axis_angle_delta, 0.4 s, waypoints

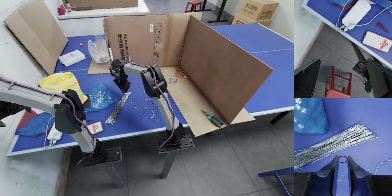R 416 53 75, 30 21 -93, 55 -83 -1, 16. L 97 476 330, 45 31 -84, 57 -82 1, 87. Camera -306 14 793, 66 -12 -75, -18 -98 0

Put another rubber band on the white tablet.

right position: -10.6 11.8 0.4; rotation: -0.02 -0.02 1.00 20.7; gripper: 1.2
left position: 0.0 0.0 0.0
